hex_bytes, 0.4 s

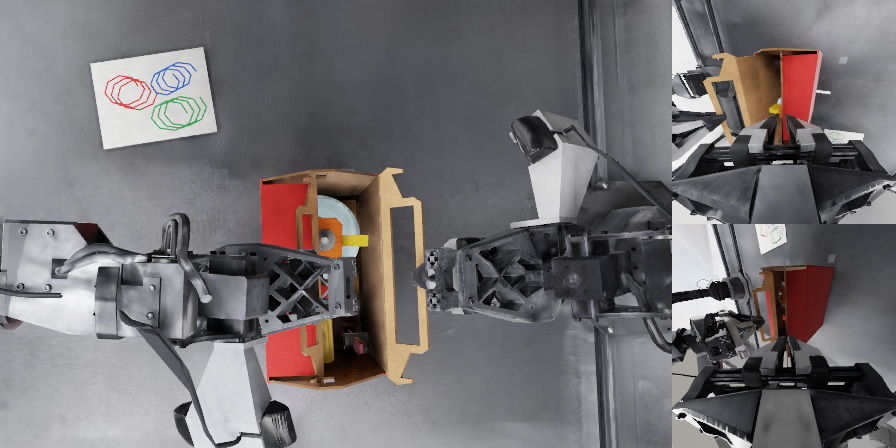R 118 568 -13, -61 79 -4, 79 61 3, 2. L 9 600 -22, 39 92 1, -92 39 -3, 12. Camera 867, 7 100 6, 100 -7 0

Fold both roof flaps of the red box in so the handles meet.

80276089872480C7F0FFF8008067658027FB7F39D9
